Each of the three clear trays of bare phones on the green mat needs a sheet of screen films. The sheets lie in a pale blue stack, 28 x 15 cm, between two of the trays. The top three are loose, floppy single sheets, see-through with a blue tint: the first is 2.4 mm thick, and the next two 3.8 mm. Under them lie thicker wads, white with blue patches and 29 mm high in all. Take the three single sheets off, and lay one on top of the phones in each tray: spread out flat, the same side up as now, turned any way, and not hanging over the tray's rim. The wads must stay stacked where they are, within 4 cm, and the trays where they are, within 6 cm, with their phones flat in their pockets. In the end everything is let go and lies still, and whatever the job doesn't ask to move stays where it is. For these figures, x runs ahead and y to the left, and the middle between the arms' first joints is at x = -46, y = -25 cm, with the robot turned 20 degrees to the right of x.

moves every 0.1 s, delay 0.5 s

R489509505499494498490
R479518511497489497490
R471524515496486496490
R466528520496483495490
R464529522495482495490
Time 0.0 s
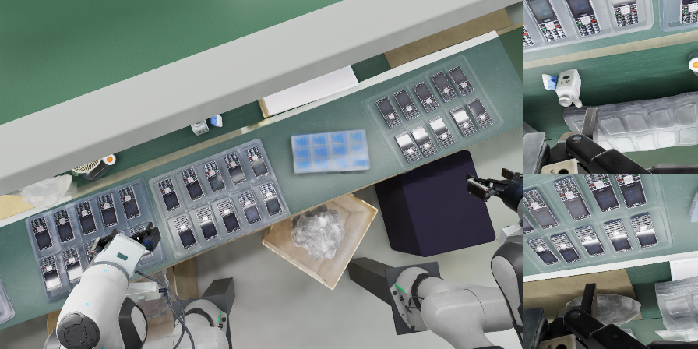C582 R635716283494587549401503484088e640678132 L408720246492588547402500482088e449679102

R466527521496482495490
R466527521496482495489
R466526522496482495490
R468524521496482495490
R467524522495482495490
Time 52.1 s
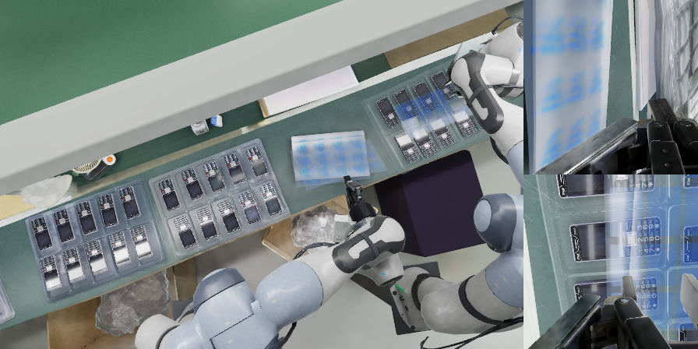C582 R651776364501600499539498408038e632676250 L558772285481551584488414549002e478673200

L496495499
L498494499
L499496498
L500498498
hold
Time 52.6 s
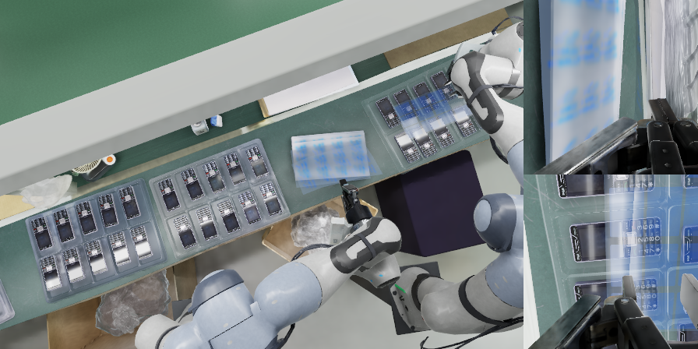C582 R651777364501600499539498408038e632676250 L556776283479554582487416552002e477672200

hold
hold
hold
hold
hold
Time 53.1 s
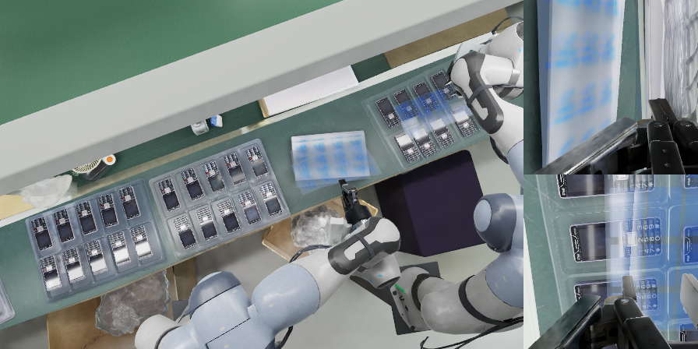C582 R651776364501600499539498408038e632676250 L555774283479554582487416552002e476671199

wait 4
L485501498500496500498
L470501496500492500498
L470500496501492500498
L462497494502490500498
L456494491503488499498
L449493489503486499498
L459492490503489499498
L457492490503489498498
L455492490503488498498
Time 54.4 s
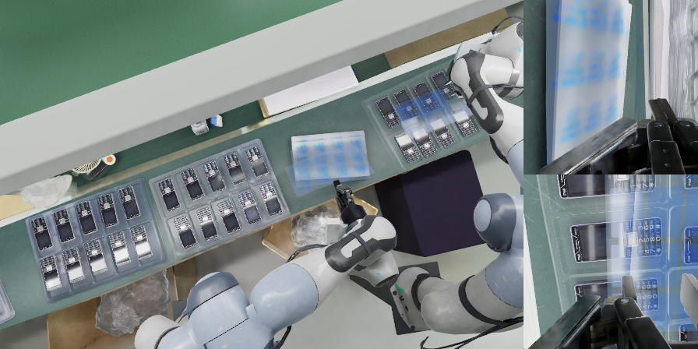C582 R651776364501600499539499408038e632676250 L549776282473555579485417553002e475670198

L449493489503486499498
L458493492503489499498
R492500493502501499500 L458493491503489499498
R485500486504501498500 L455493491503488499498
R478500478506502497500 L450492489504486499498
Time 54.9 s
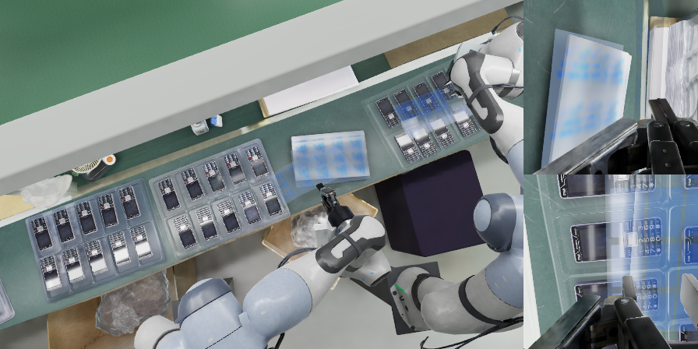C582 R651776364501600499539499408038e632676250 L534776279462556574477417551002e471666196

R479498475505502497500 L460492492504489499498
R479494468505503496500 L459492491504489499498
R481492465506503495500 L456492490503488499498
R480492462507503494500 L450492489503486499498
R485493466506502495500 L460492492504489499498
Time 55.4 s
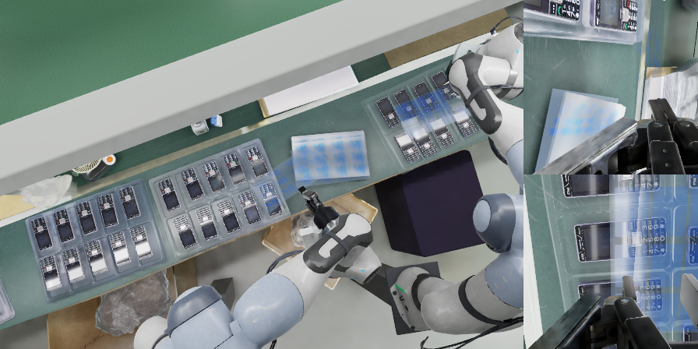C582 R649778364502600502538501408038e631674249 L519776276451556567470417547002e468663193

R483493464506502495500 L458492492504489499498
R483494465506502495500 L456492490504488499498
R481494463507503495500 L451492489504487499498
R484494468506502496500 L460492491504489499498
R482494467506502496500 L459491491504489499498
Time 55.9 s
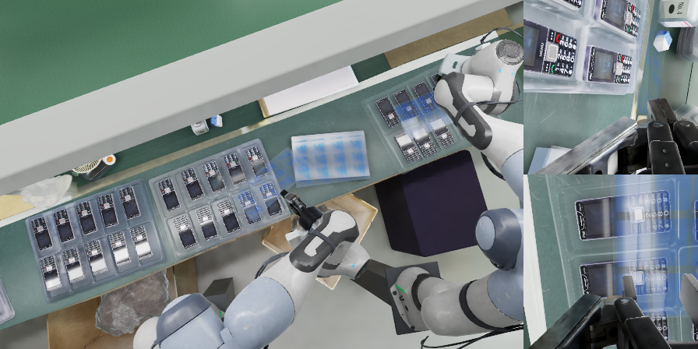C582 R640778358505599509536507407038e628668241 L504776273442556559464417542002e464661190

R482494466507502496500 L457491490503488499498
R479494465507502495500 L452492489503487499498
R483494468506502497500 L461492492504489500498
R481494468506501497500 L459492491504489500498
R481493468507501497500 L457492490504488500498
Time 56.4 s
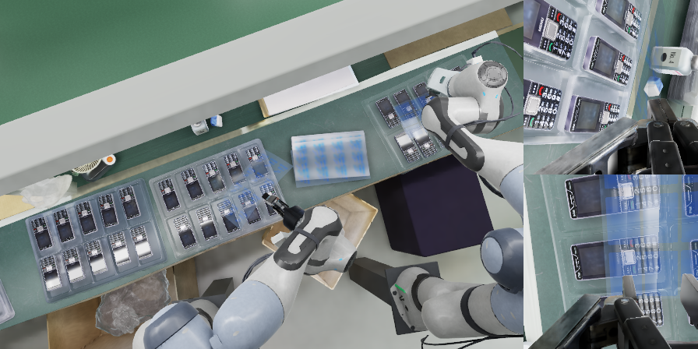C582 R633777351509598515534511407038e626662233 L490776270434556551458417536002e460658187

R479493466508502496500 L452492488503487500498
R481494469507501497500 L461492491503489499498
R479494468507501498500 L460491491504489499498
R479494467507501498500 L458492490504488499498
R477494466508502497500 L454493489504487499498
